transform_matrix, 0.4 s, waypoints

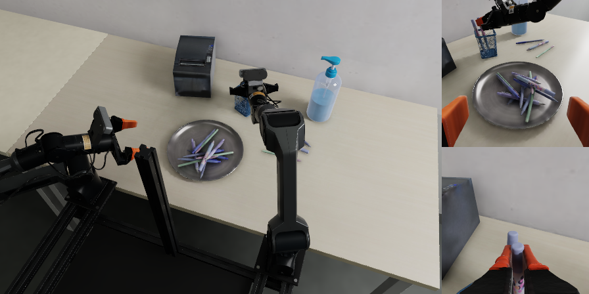R 540 -34 133, 88 42 -23, 44 -90 1, 11. L 127 177 193, 68 -66 -31, -70 -71 -3, 98. Camera -398 -278 1019, 56 21 -80, 36 -93 0
right matrix: 0.197 0.437 0.878 0.540 0.112 -0.900 0.422 -0.034 0.974 0.015 -0.226 0.133; gripper: 0.011
left matrix: 0.201 -0.701 0.684 0.127 -0.243 -0.712 -0.658 0.177 0.949 -0.034 -0.314 0.193; gripper: 0.098

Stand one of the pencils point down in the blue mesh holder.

right matrix: 0.190 0.445 0.875 0.540 0.111 -0.896 0.431 -0.033 0.975 0.015 -0.220 0.132; gripper: 0.026
left matrix: 0.199 -0.702 0.684 0.128 -0.241 -0.712 -0.660 0.177 0.950 -0.034 -0.311 0.193; gripper: 0.100
